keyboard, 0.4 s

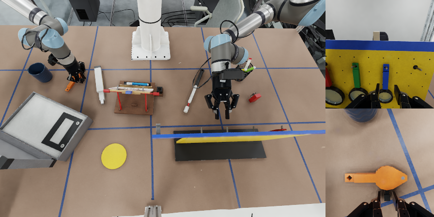R -456 790 543, 0 100 0, 31 0 95, 32. L 270 566 226, 4 41 -91, -100 0 -4, 40. Camera 804, 4 91 41, 100 -5 0

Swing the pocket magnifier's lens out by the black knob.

R> r1 x32 L> a43 r10 w24 i7 e5 j10 x1
